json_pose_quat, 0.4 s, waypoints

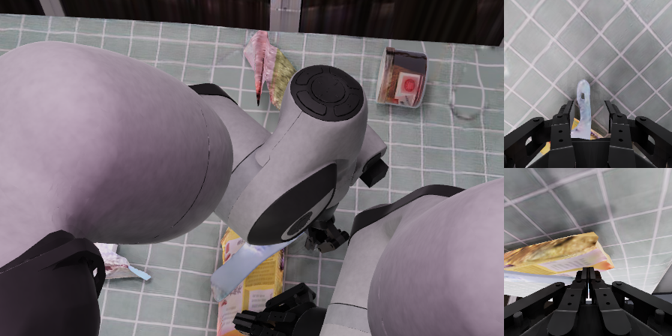R 298 -11 43, 24 72 -65, -95 31 -2, 1. L 436 -66 43, -1 0 -100, -70 -71 0, 35. Camera 86 -44 890, 45 6 -89, 13 -99 0
{"right": {"position": [0.298, -0.011, 0.043], "rotation": [0.341, -0.538, 0.733, 0.238], "gripper": 0.001}, "left": {"position": [0.436, -0.066, 0.043], "rotation": [0.000, 0.926, -0.378, -0.003], "gripper": 0.035}}

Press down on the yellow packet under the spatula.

{"right": {"position": [0.274, -0.021, 0.038], "rotation": [0.321, -0.547, 0.737, 0.236], "gripper": 0.000}, "left": {"position": [0.437, -0.063, 0.046], "rotation": [0.000, 0.924, -0.381, -0.003], "gripper": 0.036}}
